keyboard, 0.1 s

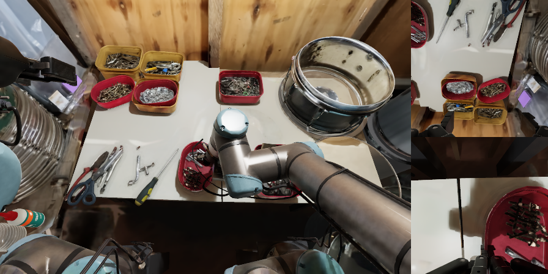R 41 718 247, -9 100 1, -99 -9 9, 3. L -304 340 298, 0 88 48, -100 0 -1, 87. Camera 762, 2 89 45, 100 -2 0

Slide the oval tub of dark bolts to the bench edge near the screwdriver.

R> a1 x3
